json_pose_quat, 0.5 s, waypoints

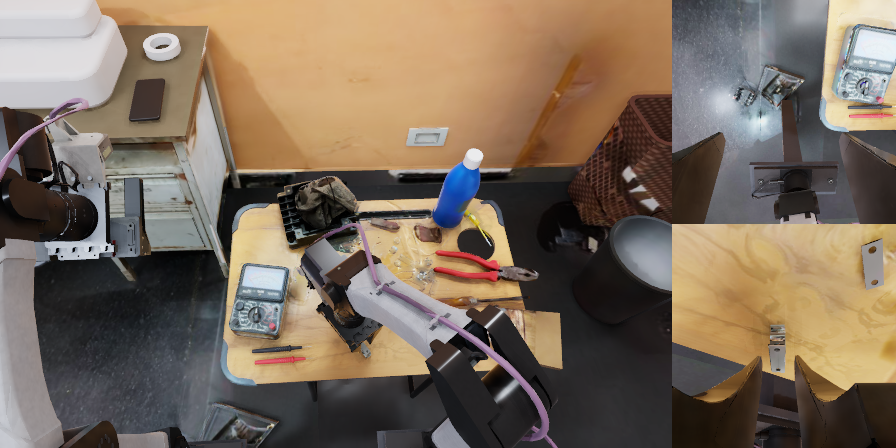R 194 -94 34, 0 -1 -100, 57 -82 1, 24. L 278 267 304, 46 -3 -89, -1 -100 3, 87. Camera -7 -30 847, 49 -3 -87, -5 -100 1
{"right": {"position": [0.194, -0.094, 0.034], "rotation": [0.007, 0.954, 0.301, -0.001], "gripper": 0.024}, "left": {"position": [0.278, 0.267, 0.304], "rotation": [0.014, 0.972, -0.001, 0.235], "gripper": 0.087}}

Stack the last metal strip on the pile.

{"right": {"position": [0.244, -0.087, 0.062], "rotation": [0.003, 0.916, 0.399, 0.034], "gripper": 0.016}, "left": {"position": [0.278, 0.266, 0.304], "rotation": [0.014, 0.972, -0.001, 0.236]}}
